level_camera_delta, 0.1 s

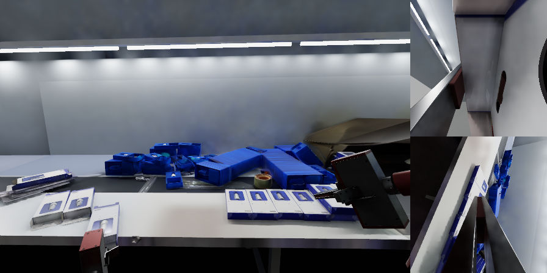R 310 256 492, -50 50 71, -29 -87 40, 0. L -330 418 538, -37 0 93, 0 100 0, 30. Base. Camera 432, 0 18 98, 100 1 0

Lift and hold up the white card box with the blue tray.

R500500500 L500500500500500500494 B500500500
